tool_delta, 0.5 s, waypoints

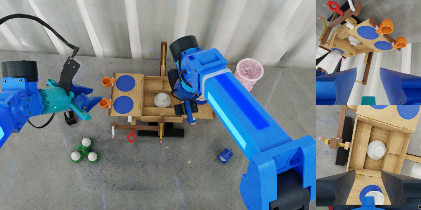R 58 651 328, -16 97 19, -18 -22 96, 47. L -163 592 304, 63 63 45, -70 21 69, 39. Camera 802, 1 91 42, 100 -1 0

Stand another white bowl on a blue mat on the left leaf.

R514518533499502580492 L500500500500500500501
